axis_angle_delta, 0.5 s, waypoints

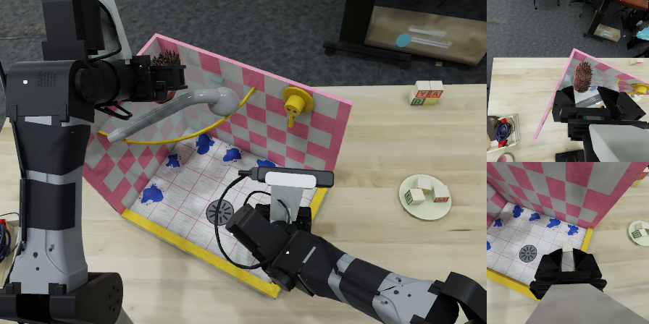R 327 -7 82, 75 -6 -65, -6 -100 2, 28. L 452 226 349, 69 -13 -72, -7 -99 11, 73. Camera 8 7 843, 49 9 -87, 5 -100 -7

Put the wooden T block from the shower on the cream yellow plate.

right position: -0.5 -20.9 0.3; rotation: -0.41 -0.80 0.44 4.1; gripper: 1.8
left position: 0.0 0.0 0.0; rotation: 0.48 -0.64 -0.60 0.1; gripper: 7.2
